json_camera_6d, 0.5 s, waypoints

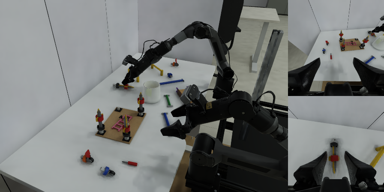R -101 -89 1214, -67 53 52, 21 -53 82, 51. L 85 82 695, -79 28 54, 39 -44 81, 100. Camera 643, 0 -84 -55
{"right": {"position": [-0.101, -0.089, 1.214], "rotation": [-0.708, -0.663, -0.243, 0.214, -0.529, 0.821], "gripper": 0.051}, "left": {"position": [0.085, 0.082, 0.695], "rotation": [-0.469, -0.849, -0.243, 0.388, -0.445, 0.807], "gripper": 0.100}}

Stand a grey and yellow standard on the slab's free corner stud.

{"right": {"position": [-0.105, -0.090, 1.210], "rotation": [-0.703, -0.663, -0.257, 0.199, -0.530, 0.824], "gripper": 0.051}, "left": {"position": [0.085, 0.082, 0.695], "rotation": [-0.468, -0.849, -0.243, 0.388, -0.445, 0.807], "gripper": 0.100}}
